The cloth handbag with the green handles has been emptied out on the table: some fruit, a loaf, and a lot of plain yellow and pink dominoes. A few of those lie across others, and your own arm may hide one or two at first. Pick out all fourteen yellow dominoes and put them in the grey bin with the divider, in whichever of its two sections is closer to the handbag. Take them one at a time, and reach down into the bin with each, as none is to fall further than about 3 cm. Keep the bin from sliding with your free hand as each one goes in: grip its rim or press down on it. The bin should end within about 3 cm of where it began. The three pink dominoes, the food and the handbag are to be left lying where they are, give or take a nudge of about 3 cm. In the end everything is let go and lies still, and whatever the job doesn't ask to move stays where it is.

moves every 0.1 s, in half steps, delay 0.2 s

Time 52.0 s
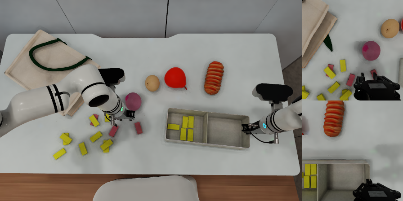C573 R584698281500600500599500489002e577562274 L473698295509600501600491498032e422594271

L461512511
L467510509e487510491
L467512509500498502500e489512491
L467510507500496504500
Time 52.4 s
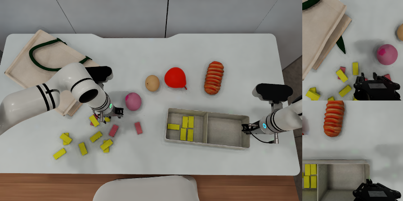C573 R584698281500600500599500489002e577562274 L463701297506600500600494500032e419595270

L477508506500496504500
L479508506500498504500
L480508504500498504500
L484508501
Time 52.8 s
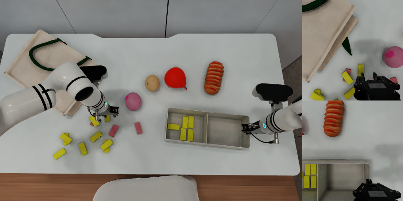C573 R584698281500600500599500489002e577562274 L458703299504600501600496502032e417596269

L484510503500498504500
L486510503500498506500
L490510501
L496510502
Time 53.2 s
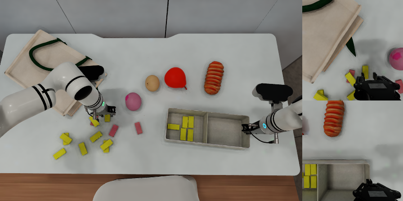C573 R584698281500600500599500489002e577562274 L455705300502600500600498504032e418597269

L496508502
L496504500
hold
hold
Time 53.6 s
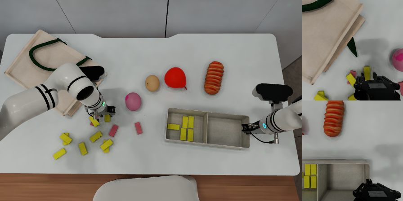C573 R584698281500600500599500489002e577562274 L454706300500600500600499504032e419598269

hold
L498508500
L498514500
L502514496500502502500
L502512498
L502514500
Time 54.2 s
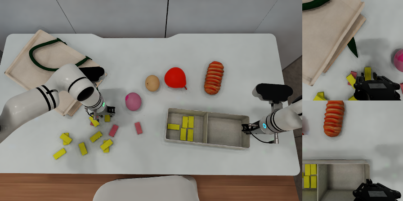C573 R584698281500600500599500489002e577562274 L454708300500600500600500503032e419599268

L500514500
L502510498
L500504498
hold
